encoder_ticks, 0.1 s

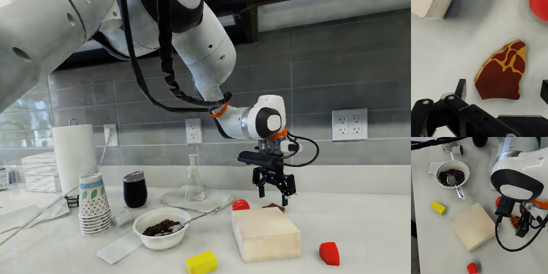R joints -10 44 -6 -90 6 134 8, 676 -184 32, 0 1 -100, 47 88 1, 83. Camera -17 -312 333, 88 46 -11, 46 -89 -7
1930,2551,1980,1025,2121,3571,2143,83

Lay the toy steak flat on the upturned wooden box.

1927,2563,1981,1035,2113,3573,2144,83
